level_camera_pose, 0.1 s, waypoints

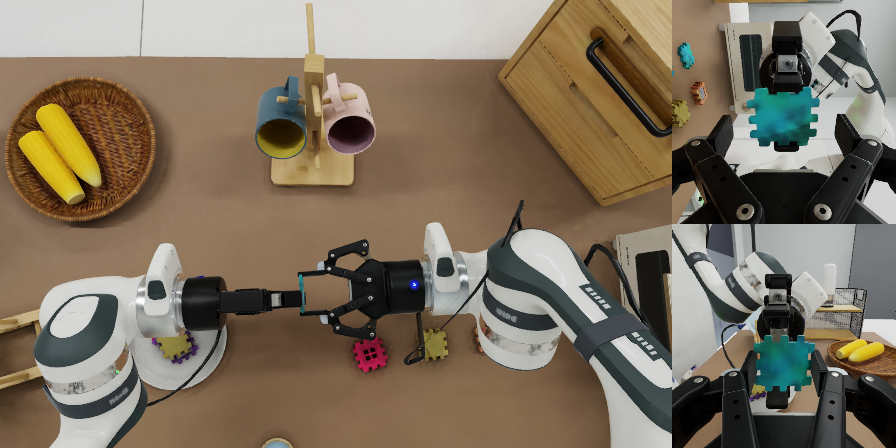R -38 666 1, -100 0 -7, -7 0 100, 51. L -40 668 -6, 100 0 5, 0 -100 0, 87. Camera 911, 1 99 15, 100 -1 0
R491667250400500493493500600051 L490667248600500505500400500087

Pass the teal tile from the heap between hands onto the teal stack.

R491667250400500493493500600042 L488667250600501506501400500087
